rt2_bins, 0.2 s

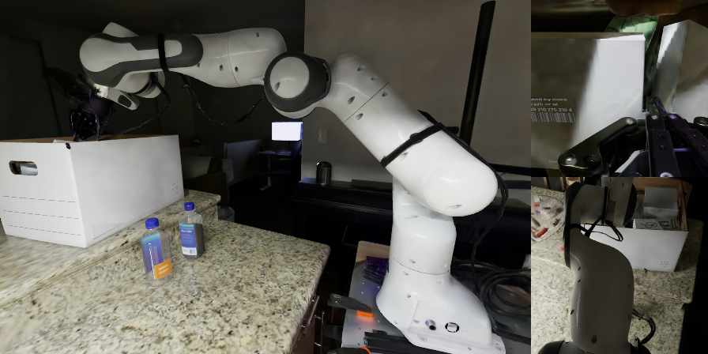R 866 215 362, 52 23 -83, 84 4 54, 0. Camera 109 525 407, 44 -87 -24, -89 -45 -2

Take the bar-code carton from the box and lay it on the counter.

0 124 126 133 129 130 129 255
